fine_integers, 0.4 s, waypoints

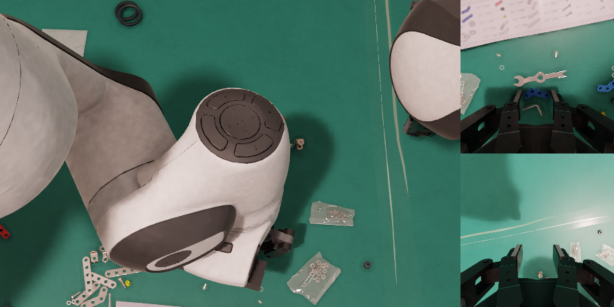R 410 -230 148, 0 0 -100, -98 19 0, 40. L 273 -26 19, 0 0 -100, 22 98 0, 33. Camera 51 -30 764, 42 2 -90, 5 -100 0
41043,-23011,14792,19968,-24253,-55,3975,27317,-2594,1871,-3502,-31219,-21,3277

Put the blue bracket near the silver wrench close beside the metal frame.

41040,-23027,14771,19983,-24257,-46,4022,28200,-3016,5385,-3500,-31206,-33,40
